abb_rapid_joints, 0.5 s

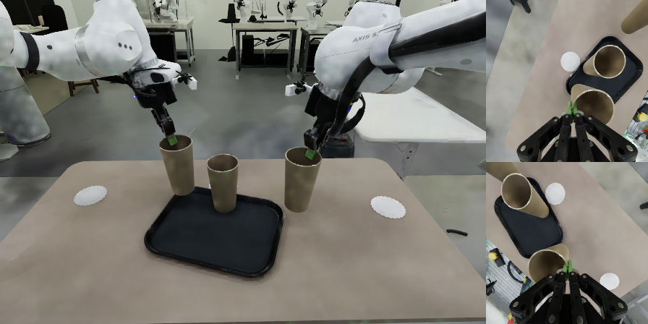R joints 21 -11 -2 -124 9 121 -30, 496 -211 208, 10 19 -98, 73 -69 -6, 5. L joints -31 7 12 -102 -13 115 49, 576 163 207, 4 -22 -98, -88 -46 7, 5. Camera -85 -31 577, 83 -1 -56, -1 -100 0
T_ROB_R: MoveAbsJ [21.2,-11.0,-2.5,-123.7,8.9,121.4,-30.0], vmax, fine, tool0;
T_ROB_R: g_MoveTo 4.8;
T_ROB_L: MoveAbsJ [-31.0,6.7,12.3,-101.9,-12.9,114.6,48.9], vmax, fine, tool0;
T_ROB_L: g_MoveTo 4.7;

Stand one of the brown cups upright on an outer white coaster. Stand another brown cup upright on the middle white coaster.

T_ROB_R: MoveAbsJ [18.2,-11.6,-7.7,-124.2,9.8,119.8,-40.2], vmax, fine, tool0;
T_ROB_R: g_MoveTo 0.1;
T_ROB_L: MoveAbsJ [-30.9,13.9,12.4,-93.3,-13.7,114.3,40.6], vmax, fine, tool0;
T_ROB_L: g_MoveTo 0.3;
